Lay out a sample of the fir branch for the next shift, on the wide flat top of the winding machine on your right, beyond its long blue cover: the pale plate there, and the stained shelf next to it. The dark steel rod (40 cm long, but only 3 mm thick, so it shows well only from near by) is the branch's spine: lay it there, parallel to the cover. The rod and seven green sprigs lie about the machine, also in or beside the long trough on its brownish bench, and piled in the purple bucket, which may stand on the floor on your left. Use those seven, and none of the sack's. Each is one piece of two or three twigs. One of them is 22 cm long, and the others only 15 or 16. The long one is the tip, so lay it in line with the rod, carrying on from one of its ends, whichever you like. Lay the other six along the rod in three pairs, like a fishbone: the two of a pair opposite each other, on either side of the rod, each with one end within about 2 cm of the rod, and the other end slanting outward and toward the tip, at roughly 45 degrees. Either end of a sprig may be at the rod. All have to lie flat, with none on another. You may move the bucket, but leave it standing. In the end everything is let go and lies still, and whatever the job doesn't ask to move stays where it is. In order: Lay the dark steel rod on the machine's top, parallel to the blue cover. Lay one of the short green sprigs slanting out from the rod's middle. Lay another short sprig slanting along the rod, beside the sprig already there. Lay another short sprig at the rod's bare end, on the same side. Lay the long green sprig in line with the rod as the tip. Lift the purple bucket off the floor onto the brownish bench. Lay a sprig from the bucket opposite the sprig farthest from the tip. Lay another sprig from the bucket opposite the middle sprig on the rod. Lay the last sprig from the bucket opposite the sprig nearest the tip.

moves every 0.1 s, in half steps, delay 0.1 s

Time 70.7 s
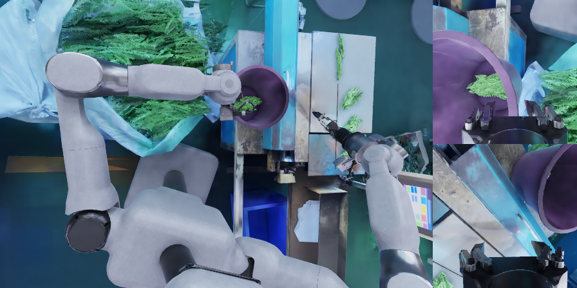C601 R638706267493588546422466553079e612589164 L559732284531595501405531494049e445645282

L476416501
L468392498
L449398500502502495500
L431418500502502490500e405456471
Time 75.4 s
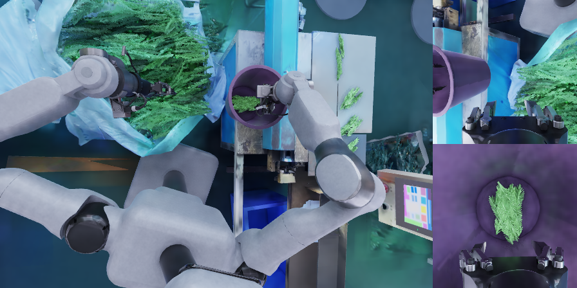C601 R595745285506600499497501600079e593605223 L498709284553585503415553495049e378646239

R500498504
hold
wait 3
R488518499500492500495
R475538499501482502495
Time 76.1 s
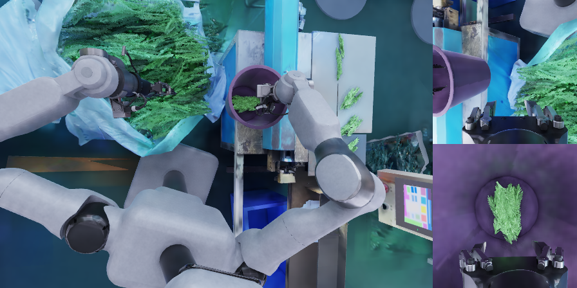C601 R595745286507600500496500600078e593606224 L497709284553585503415553495049e378646239

R457566490497464508500
R452580488495452512500e526560521
R463582489495464509500e531570518
R473576495499480507500
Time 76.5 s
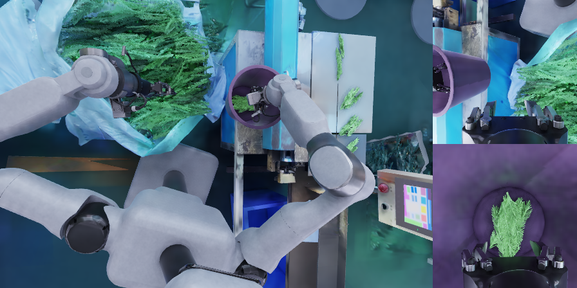C601 R588758286502600500470501596074e594613227 L497709284553585503415553495049e378646239

R487558495499492503500
R496542495
R500520500500500500460e515524499
R501508497498500501460e517516494
